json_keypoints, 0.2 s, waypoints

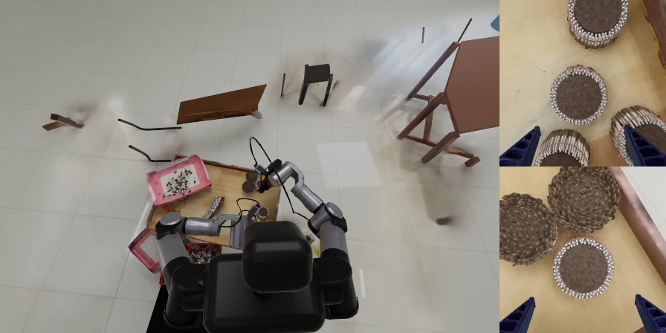R 500 -77 85, 26 27 -93, 71 -71 -1, 88. L 263 22 96, 27 -20 -94, -58 -82 0, 75. Camera 27 40 1240, 45 -3 -89, -5 -100 1
{"right": {"points": [468.2, -109.1, 196.6, 461.5, -38.9, 85.7, 537.5, -114.9, 85.1]}, "left": {"points": [229.9, 46.1, 208.8, 235.2, -16.4, 96.0, 290.3, 61.3, 95.7]}}

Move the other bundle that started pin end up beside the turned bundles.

{"right": {"points": [473.6, -103.0, 176.2, 466.7, -32.6, 65.2, 543.2, -109.0, 64.6]}, "left": {"points": [234.1, 61.3, 233.9, 238.7, -1.3, 120.8, 294.3, 77.5, 120.6]}}
